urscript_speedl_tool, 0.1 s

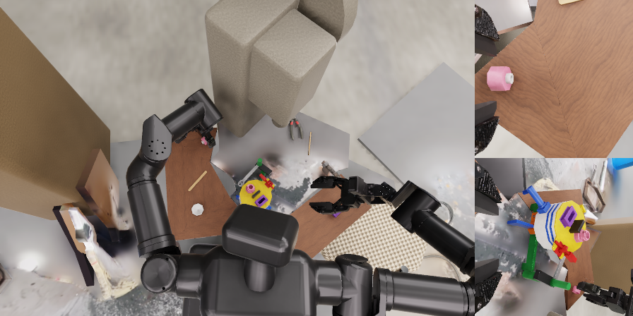R 272 1121 245, -81 57 11, 14 0 99, 54. L -126 1262 519, 1 100 0, -64 1 77, 55. Camera 1302, 1 95 32, 100 -1 0

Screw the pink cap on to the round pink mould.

speedl(in_tool([0.000, 0.000, 0.000, 0.00, 0.00, 0.00]), a=5) # right
rq_move(86) # right
speedl(in_tool([-0.002, 0.001, 0.026, 0.00, 0.00, 0.00]), a=5) # left
rq_move(84) # left
